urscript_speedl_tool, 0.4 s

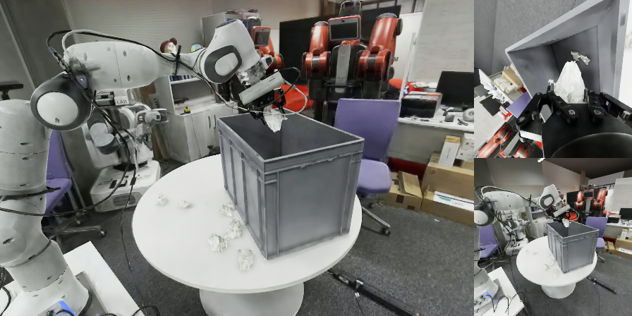R 117 235 829, 42 88 21, -90 43 1, 58. Camera 742, -3 41 91, 100 7 0

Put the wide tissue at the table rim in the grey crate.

speedl(in_tool([0.003, 0.006, -0.006, -0.01, 0.01, 0.02]), a=5)
rq_move(1)
